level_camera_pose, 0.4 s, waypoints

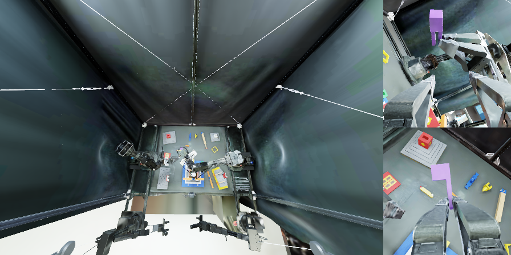R -47 950 219, -36 61 71, 78 -23 59, 3. L -102 965 166, 92 -16 36, -2 -93 -37, 45. Camera 1234, 1 90 43, 100 -1 0
R488738305464561571578477559003 L475741292592484536498407463045

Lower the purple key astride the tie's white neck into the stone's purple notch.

R488738305464561571578478559000 L469740305577477559504409459045
